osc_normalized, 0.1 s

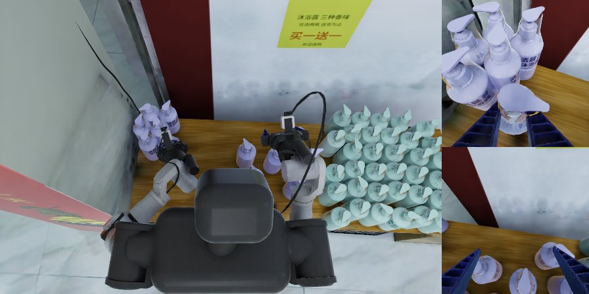R 438 -224 354, 79 12 -60, 15 -99 -1, 103. L 449 212 191, 73 27 -63, 34 -94 -1, 32. Camera -40 3 1474, 34 -1 -94, -1 -100 0

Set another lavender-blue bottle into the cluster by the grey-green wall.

[0.000, 0.000, 0.000, 0.000, 0.000, 0.000, -1.00, 0.000, 0.000, 0.000, 0.000, 0.000, 0.000, 1.00]
